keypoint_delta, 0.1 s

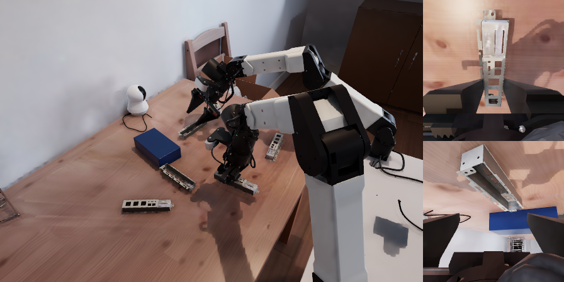R -65 572 859, -66 70 -29, 41 1 -91, 85. L 55 585 562, -17 98 12, -53 1 -85, 28. Camera 628, 0 62 78, 100 0 0

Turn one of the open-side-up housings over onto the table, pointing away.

R499505500502504502505500494 L500499500506498524476499476
